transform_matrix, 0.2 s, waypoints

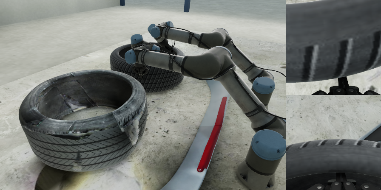R 706 -646 205, -40 -58 -70, -80 60 -4, 0. L 763 -151 162, 3 -32 -95, -99 -10 0, 1. Camera 201 1022 788, 37 -78 -51, -90 -43 0
right matrix: -0.444 -0.800 -0.404 0.706 -0.548 0.599 -0.583 -0.646 0.709 -0.037 -0.704 0.205; gripper: 0.000
left matrix: 0.099 -0.995 0.029 0.763 -0.943 -0.103 -0.318 -0.151 0.319 0.004 -0.948 0.162; gripper: 0.001

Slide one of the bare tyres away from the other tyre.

right matrix: -0.453 -0.800 -0.394 0.709 -0.541 0.597 -0.592 -0.651 0.709 -0.055 -0.703 0.213
left matrix: 0.095 -0.995 0.030 0.760 -0.941 -0.099 -0.324 -0.155 0.325 0.003 -0.946 0.165; gripper: 0.000
